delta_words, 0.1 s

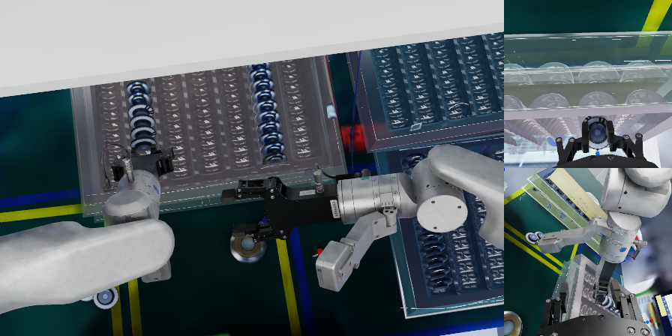R -17 828 124, -97 24 -7, -23 -72 65, 53. L -166 944 233, -10 82 57, -98 0 -18, 22. Camera 1021, 0 98 22, 100 0 0

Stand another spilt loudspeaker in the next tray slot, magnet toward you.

R right 0 L right 0 tipaway 0 close 8
